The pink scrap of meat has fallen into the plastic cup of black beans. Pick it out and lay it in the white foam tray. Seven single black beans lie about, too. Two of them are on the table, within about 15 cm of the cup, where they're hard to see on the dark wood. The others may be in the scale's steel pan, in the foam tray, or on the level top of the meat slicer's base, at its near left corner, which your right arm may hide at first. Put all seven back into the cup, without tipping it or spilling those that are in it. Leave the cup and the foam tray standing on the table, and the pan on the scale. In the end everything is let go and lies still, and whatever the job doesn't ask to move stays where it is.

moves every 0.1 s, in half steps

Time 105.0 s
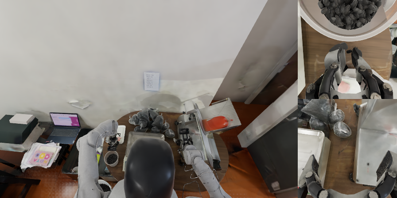C547 R568738370496559581600498506121e611739265 L426793367500591459400499496008e416684334

L496496502
L498496502
L496496500
L496496500
L498498502
hold
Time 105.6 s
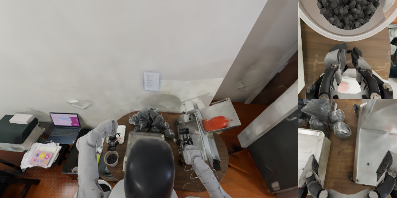C547 R568738370496559581600498506121e611739265 L426792367500591459400498496008e415683333

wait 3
L499464510
L500430518
L499406512504494500493
L499402494506488501493
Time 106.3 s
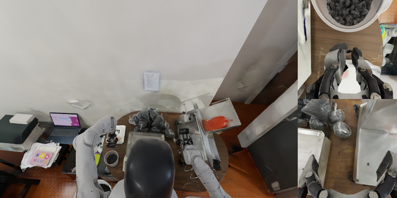C547 R568738370496559581600498506121e611739265 L425779369500591460400498493008e413675331

L500428466508482501493
L504456445510478501493
L501476437508480499493
L503494437508480499493e455458457
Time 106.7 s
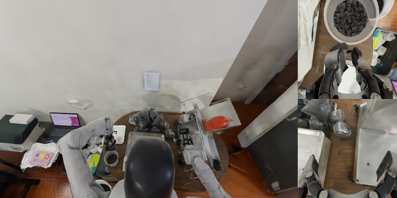C547 R568738370496559581600498506121e611739265 L425771359505594467402497478008e403662323

L503514433508478501493e455472457
L499518436506482501493
L503526453504486500493
L505532469504488500493
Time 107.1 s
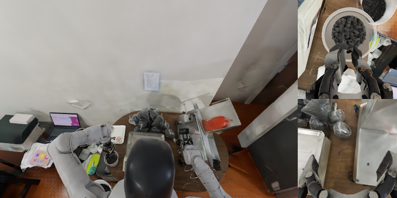C547 R568738370496559581600498506121e611739265 L425776349508596473406498466008e395659316

L503534473502490500493
L501530476502492500493
L502518486
L503514490
